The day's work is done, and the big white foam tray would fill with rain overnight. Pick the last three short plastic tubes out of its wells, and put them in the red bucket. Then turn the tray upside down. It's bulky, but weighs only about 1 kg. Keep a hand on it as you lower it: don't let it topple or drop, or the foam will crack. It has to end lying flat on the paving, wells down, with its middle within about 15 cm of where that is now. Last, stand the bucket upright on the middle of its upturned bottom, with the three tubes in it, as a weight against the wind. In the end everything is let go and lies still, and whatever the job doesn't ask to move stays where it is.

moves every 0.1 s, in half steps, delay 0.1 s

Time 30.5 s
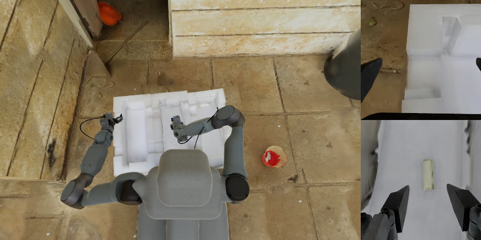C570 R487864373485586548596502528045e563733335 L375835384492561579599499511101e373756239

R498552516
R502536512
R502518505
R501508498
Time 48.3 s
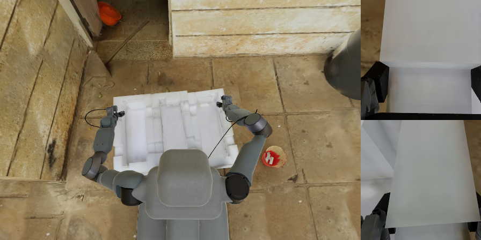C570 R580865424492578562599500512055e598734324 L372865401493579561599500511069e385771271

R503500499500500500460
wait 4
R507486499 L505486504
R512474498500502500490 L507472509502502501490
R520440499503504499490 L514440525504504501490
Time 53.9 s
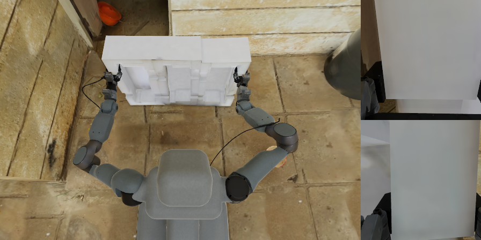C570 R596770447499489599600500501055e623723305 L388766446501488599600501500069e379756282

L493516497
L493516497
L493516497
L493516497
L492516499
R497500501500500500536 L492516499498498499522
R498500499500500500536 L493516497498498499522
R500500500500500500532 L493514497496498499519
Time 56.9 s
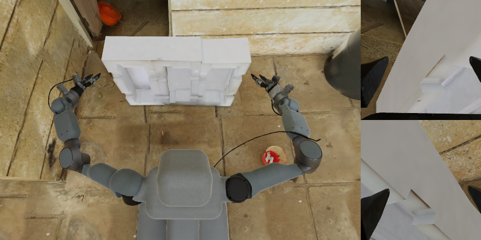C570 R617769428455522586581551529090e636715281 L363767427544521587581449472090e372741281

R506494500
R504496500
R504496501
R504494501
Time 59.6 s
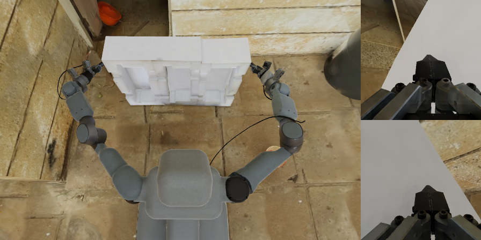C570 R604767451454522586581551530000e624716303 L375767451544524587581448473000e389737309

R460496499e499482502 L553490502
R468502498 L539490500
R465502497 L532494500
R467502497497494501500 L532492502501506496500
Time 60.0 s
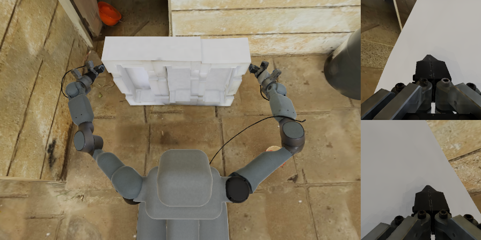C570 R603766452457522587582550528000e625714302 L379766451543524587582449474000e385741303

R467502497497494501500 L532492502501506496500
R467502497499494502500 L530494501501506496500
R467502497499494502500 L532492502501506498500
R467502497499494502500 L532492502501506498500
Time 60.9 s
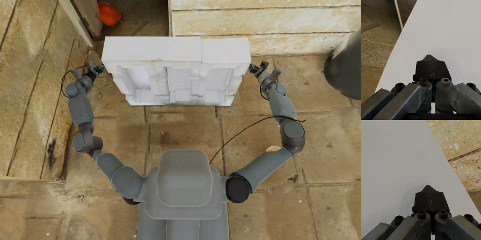C570 R602766451457522587582551528000e626714301 L379766450542524587582449475000e383742300

R464500471497494503500 L533492477499508497500
R463502457495492502500 L536490463499508497500
R462504438493492501500 L539488447497508497500
R461506426491494501500 L541488435495508496500
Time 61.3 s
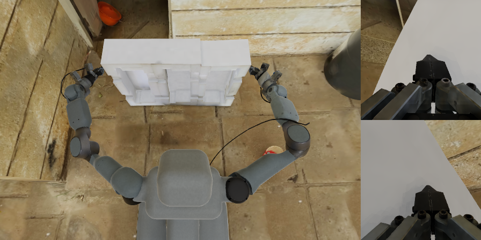C570 R602765444457524587582551527000e629712295 L378766443542526587582448476000e379743293

R458506444493494501500 L543490452496508499500
R456506444492492503500 L543494452496508499500
R459508430490492503500 L546492439495508496500
R457508425490492503500 L546494432495510496500e465470432
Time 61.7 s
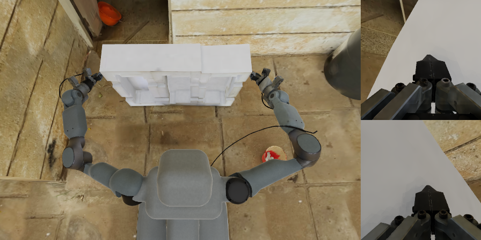C570 R602765433458527586582553524000e635710284 L378766431541530586582447479000e372741279

R453510423491490501500 L546498432495510496500e468462434
R451510418490490503500 L546504428494508498500
R451510418488490502500 L546502428493508497500
R451512418488490502500 L549502427493510497500
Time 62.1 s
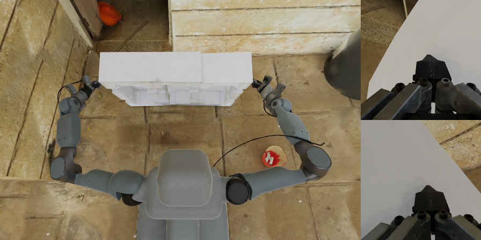C570 R602766419458532585582553520000e639711270 L378767417541535585583446482000e366733265

R451512418490490503500 L549504427493510495500
R448512419490490503500 L550506429493510495500
R448514419490490504500 L549510427493510495500
R447514416491490505500 L549512425494510493500
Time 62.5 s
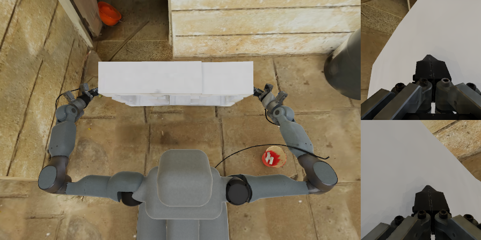C570 R603769404459537583582555516000e642714255 L378768403540539583583446485000e363722253

R448514419492488503500 L550512428494510493500
R448516419490488503500 L550516428492510493500
R450518420490490503500 L551518426492510493500
R449516422492490503500 L550518428492510493500
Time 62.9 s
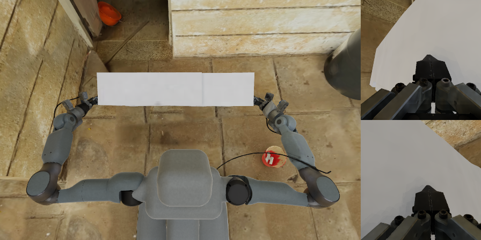C570 R603774388459543581582555513000e641718240 L379773387540544580583445488000e363706244

R451518422491488505500 L549520427492510493500
R451520422491488505500 L549522427492510493500
R451520424491490505500 L550522429493508491500
R450520426491490505500 L549524431495508491500e514448493
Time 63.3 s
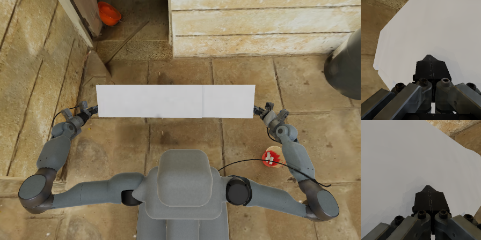C570 R603779376459547578582556510000e639721229 L379777375540548578583445491000e365696240

R450522426491490505500 L549528431495508491500e514452497
R449522428493490506500 L550528434493508491500
R451524429493488506500 L550530434491508490500
R449526428491488505500 L548532433493510491500
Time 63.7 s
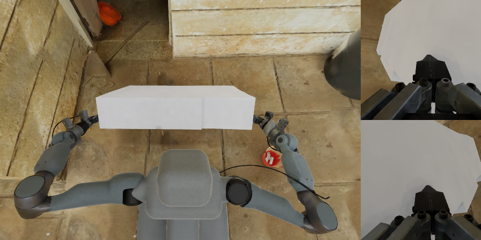C570 R603786363459551575583556507000e636722219 L379784362540553575583445494000e368687238

R450526431493490506500e488476465 L549530438493510491500
R449526432493490506500e488470470 L549532438493508491500
R449530432493490508500 L549534438493508491500
R450526437493490508500 L547532441494508489500
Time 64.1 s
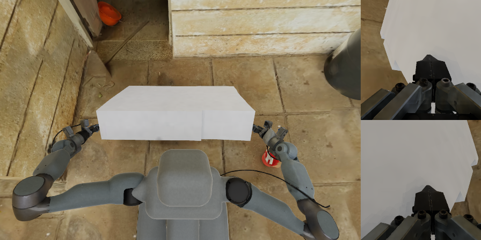C570 R603795349459556572583556503000e632719210 L379794348541557571583444498000e370682237

R449528439493490508500 L546534443496508490500
R450532437493490508500e491476484 L546536443495506491500
R448532441494490510500e493476486 L548536444493506491500
R448534441492490510500 L548538446493508491500
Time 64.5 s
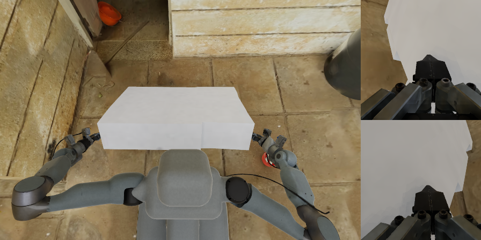C570 R604802339459560569583556501000e630716206 L379801338540561569583444501000e370681238

R448538442492490510500 L547542448494508489500
R449538445493492508500 L547540452494506489500e494510521
R452540447492492510500 L546544456494506489500e491516522
R452544448492490510500 L546548456494506489500
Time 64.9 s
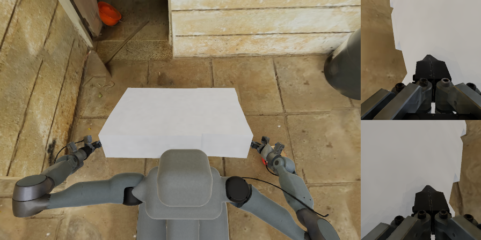C570 R603812329460563566583555498000e629715204 L379811328540565565583445504000e369683241

R454542454494492510500e497510497 L547546463496508488500
R454546460494492510500e500518500 L546550467496508488500
R454550464492492510500 L544554470494506489500
R456544470492492510500 L545548473494506489500
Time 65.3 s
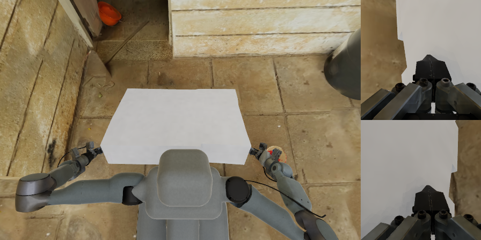C570 R603824321459567562583555495000e629716204 L379823320540568561583445507000e367688243

R457546472494492510500 L544550477496506490500
R458554470492494510500 L544558477496506490500
R458550470492494510500e513516522 L543554478494506489500
R458550475493494508500e513520527 L543554483494506489500
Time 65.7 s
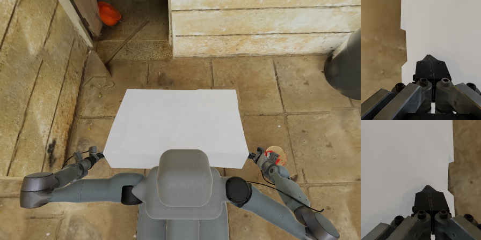C570 R603836315459570558583556492000e632718209 L379835315541571557583445509000e365696246

R461556478493492508500 L543560485496504490500
R463554479493492508500 L543558483496504490500
R463554479492494510500 L543558485494506489500
R462556481492496510500 L541562488494504489500
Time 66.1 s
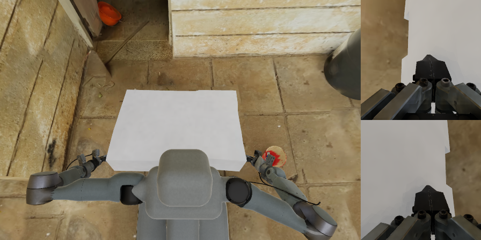C570 R604849312458573554583555489000e635721217 L379848311541574553583445512000e363705248

R464554481493494508500 L540560490496504490500
R465556486493494508500 L544562492495504491500
R466558488493496508500e500550522 L543564494493504491500
R467542491494496509500e492550499 L544550498496504490500
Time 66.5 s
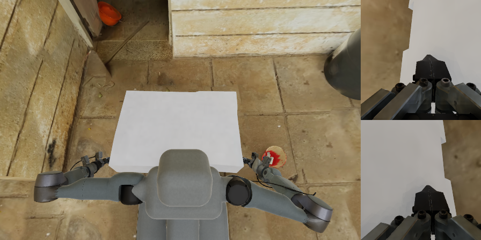C570 R604863309458576550583554487000e637727225 L379862308541577549583446515000e362716249

R467534491496496509500 L541540499498504488500
R466530493498496510500 L541536499498504488500
R466526493496496509500 L541532499497504490500
R465518495497496507500 L540524501499502491500
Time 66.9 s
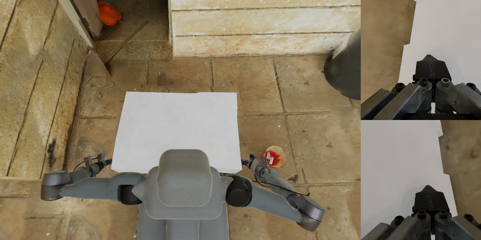C570 R604871308457577547583554485000e636735224 L379870307542578547583446517000e363723250

R465504497499496508500 L542510504502502490500
R465504495501498509500 L542510502500502489500
R465506495499498508500 L544512503500504489500
R465506495499498508500 L544510503500504489500
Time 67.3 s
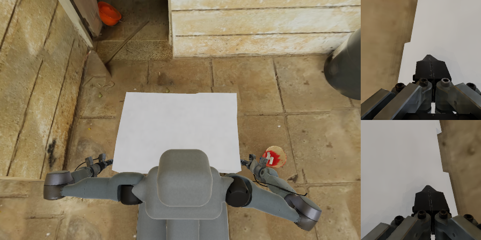C570 R604875307458578546583554484000e635739224 L379874306541579546583446518000e363727251

R465502497499496508500 L544508503502504490500
R465502497499496508500 L544506503502502490500
R464502492499496508500 L546506503500502489500
R465504490499498508500 L546508503500502489500
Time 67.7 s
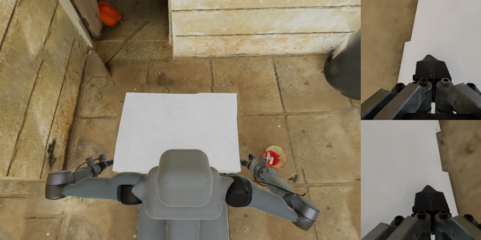C570 R604876308458578546583554485000e634741224 L379876306541579546582446518000e363729251

R463504490499498508500 L546508503500504489500e503520493
R463502490499496508500 L546504503502504490500e504516491
R464498488499496508500 L546502503502502490500
R464496488499498508500 L547500501502502490500
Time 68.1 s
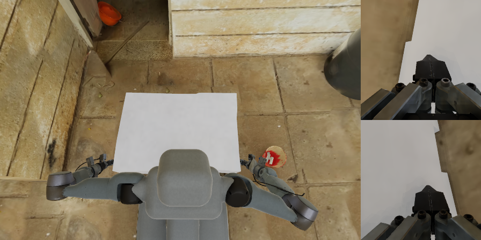C570 R604877308458578546583554485000e634742224 L379877306542579546583446517000e363730250

R464496488499498508500 L547500501499502491500
R464496488499496508500 L547500501499502491500
R464496488499496508500 L547498501500502489500
R464496488499496508500 L547498501502502490500
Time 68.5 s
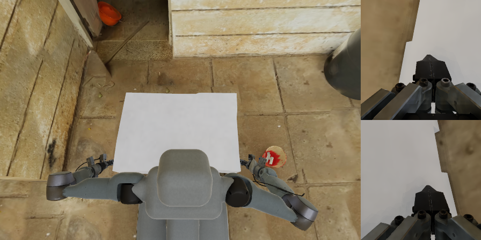C570 R604877308458578547583554485000e634742224 L379877306541579545583447518000e363730250

R464496488497496507500 L547498501502502490500
R464496488497496507500 L547498501500502489500
R464496488499496508500 L547498501500504489500
R464496488499498508500 L547498501500504489500
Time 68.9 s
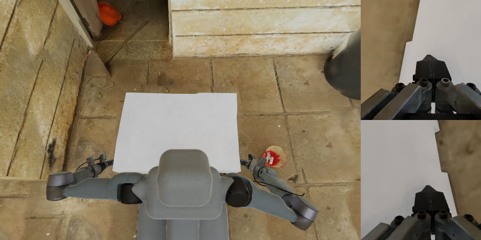C570 R604877308458578546583554485000e634742224 L379877306541579545583447518000e363730250

R464496488499498508500 L547498501502502490500
R464496488499496508500 L547498501502502490500
R464496488497496507500 L547498501502502490500
R464496488497496507500 L547498501500504489500
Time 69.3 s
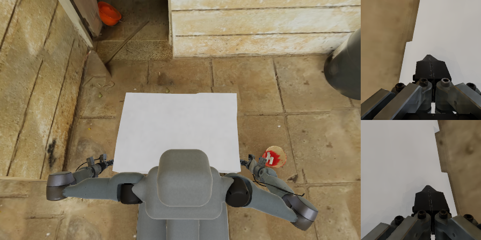C570 R604877308458578547582554484000e634742224 L379877306541579546583447518000e363730250

R464496488499496508500 L547498501500504489500
R463496490499496508500 L547498501500502489500
R463496490499496508500 L547498501502502490500
R464496488499498508500 L547498501502502490500
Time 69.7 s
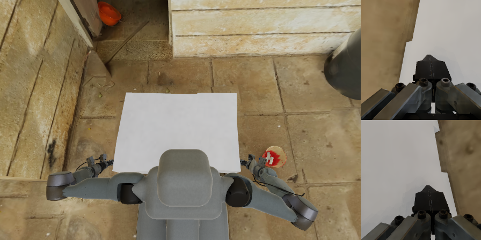C570 R604877308458578546583554485000e634742224 L379877306541579545583447518000e363730250

R464496488499498508500 L547498501500502489500
R463496490499496508500 L547498501500502489500
R463496490497496507500 L547498501500504489500
R464496488497496507500 L547498501502504490500
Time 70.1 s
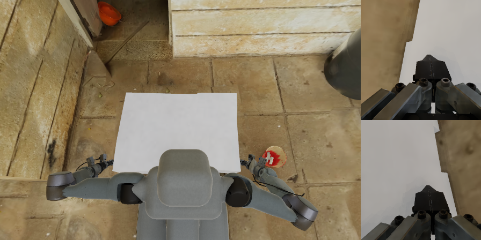C570 R604877308458578546583554485000e634742224 L379877306541579545583447518000e363730250

R464496488499496508500 L547498501502502490500
R463496490499496508500 L547498501503502488500
R463496490499496508500 L547498501500502489500
R464496488499498508500 L547498501500504489500
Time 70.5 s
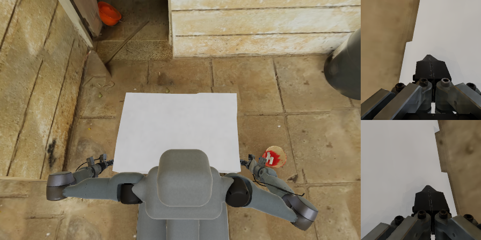C570 R604877308458578546583554485000e634742224 L379877306541579546583447518000e363730250

R464496488499498508500 L547498501500504489500
R463496490499498508500 L547498501502502490500
R463496490497496507500 L547498501502502490500
R464496488497496507500 L547496501500502489500
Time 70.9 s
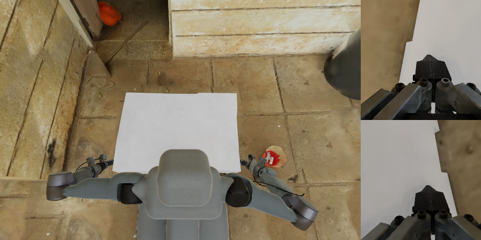C570 R604877308458578547582554484000e634742224 L379877306541579546583447518000e363730250

R474496490500492504540 L536498501500502489540
R483496489502488501540 L527498502500504489540
R500490489507478494540 L507490503503504488540
R507478494510470491528 L500482504503502488527
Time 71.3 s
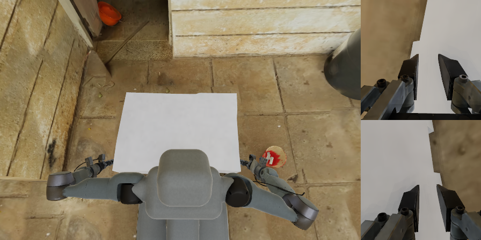C570 R608877307459579545587548495038e636737227 L375876305542579545582446518039e363729250

R515454495513466484516 L487456506502502490515
R526438493515462478508 L471432508503502493508
R533426494513466477500 L458400509
R517444494509478484500 L474432507
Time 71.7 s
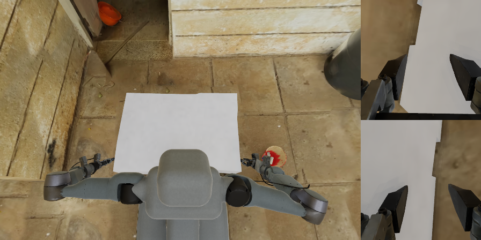C570 R615866307460581544592536518049e639726231 L370864306546577545580443516050e363723250

R501438492507474483500e491460447 L483424506
R505448493505480487500e483488413 L499448504
R542436502514480482500 L474418505
R559428491517466474500 L481390503
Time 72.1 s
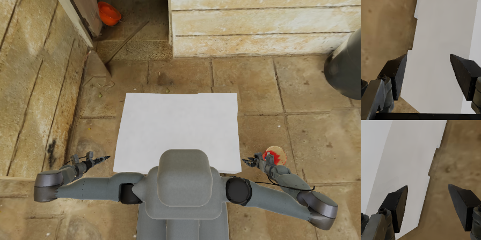C570 R618855305462583541590523536049e638716225 L368851306547576545580442516050e363709249

R593442477518466471500 L466378504
R609460475518464471500 L481396505e517412516
R627478462516466470500e482508458 L491428505e515438517
R635482459516466470500e484518464 L492454503
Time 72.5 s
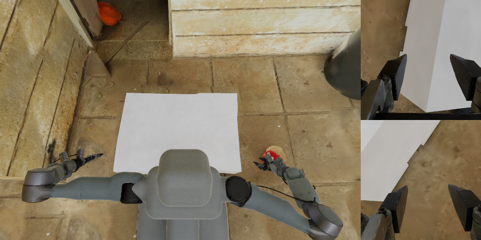C570 R638846299468585542578499562049e635714215 L361829306545577545580443516050e365694250

R623486467517472474500 L501478503
R608486472514474475500 L499490504
R578490477509482482500 L503498503
R555492487507490488500 L501498503
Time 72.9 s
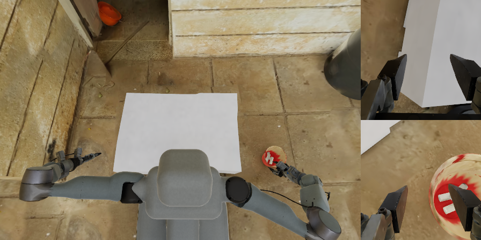C570 R658844293473585545563481575049e633716211 L361827306546577545580443516050e366690251

R527496498502496494500e498512495
R511500500e498510495 L501498503
R503500503 L501498503
L501498503
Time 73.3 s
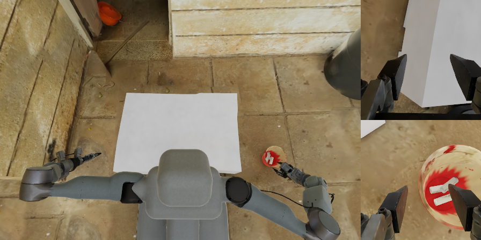C570 R661843292474585545561479576049e633718211 L361827306546577545580442516050e366690251

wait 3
R501512503
R500522506503500499500
R497542512505500498500
R499558514
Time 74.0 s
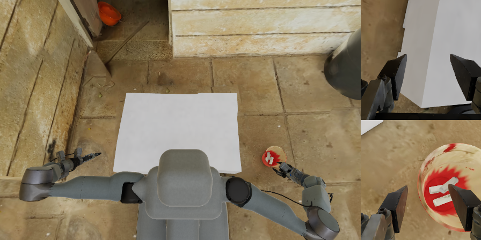C570 R661848294475585547561476575049e634720214 L361827306546576545580442516050e366690251

R496570516503500499500
R496574520504500500500e505560530
R494566515e497564514
R496552516
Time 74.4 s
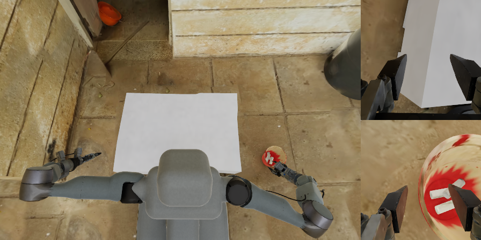C570 R660862298475584548561475575049e636728220 L361827306546576545580442516050e366690251

R497534514
R497522507
R500510504
Re496510494
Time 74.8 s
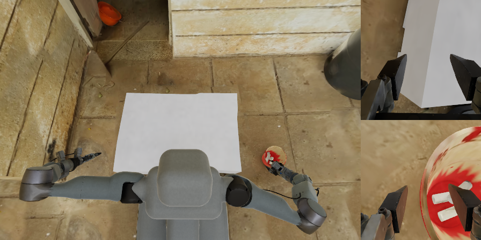C570 R659867300475584548561475575049e635734221 L361827306546576545580442516050e366690251

Re497508492
hold
hold
hold
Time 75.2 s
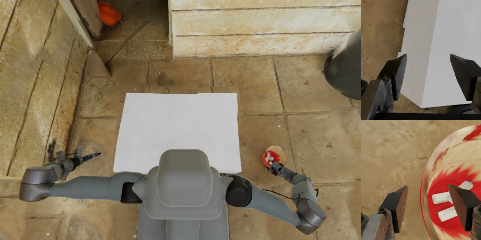C570 R659867300475584548561475575049e635735221 L361827306546576545580442516050e366690251

hold
R500500500500500500460
R500500500500500500460
R500500500500500500462
R500500500500500500480
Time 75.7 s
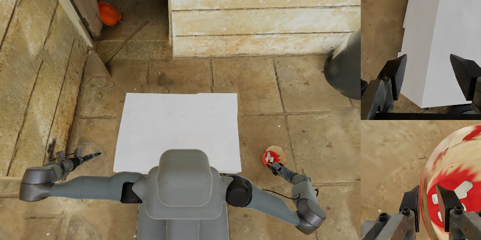C570 R659867299475584548561475575011e635735221 L361827306546576545580442516050e366690251

R502498501500500500490
R502498501500500500490
R500500500500500500490
R500500500
hold
R500492500
R500486500
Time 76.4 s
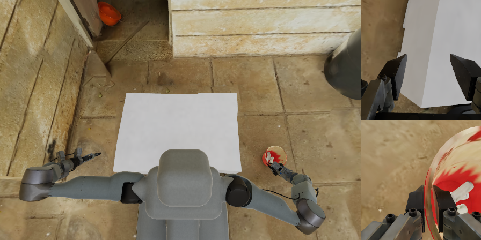C570 R660866299475584548561475575011e635733220 L361827306546576545580442516050e366690251

R499462504502498501490
R495440507502496501490
R490412509502490501490
R484394507500486500490e486452454
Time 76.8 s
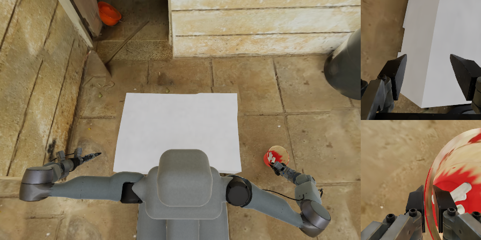C570 R659853298473584546558476578011e634726216 L361827306546576545580442516050e366690251

R485378511503484499490e478464442
R486368514504484500490
R481370516503482499490
R474374517502482501490
